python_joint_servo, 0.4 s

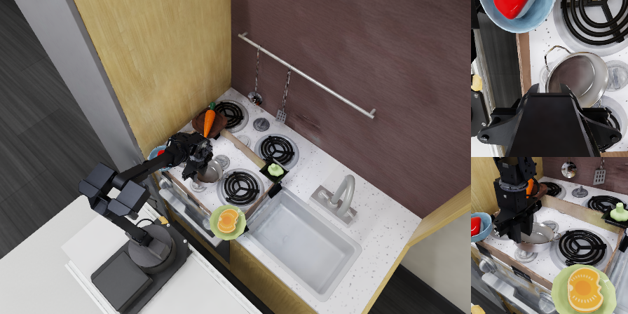R joints 11 -6 40 7 58 -81, 215 59 134, -11 7 -99, 99 -3 -11, 25. Camera -37 -301 946, 38 34 -86, 67 -75 1
arm.servo_j([0.198, -0.106, 0.699, 0.129, 1.018, -1.417])
arm.gripper.move(0.025)

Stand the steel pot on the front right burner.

arm.servo_j([0.213, -0.057, 0.729, 0.134, 0.959, -1.432])
arm.gripper.move(0.024)
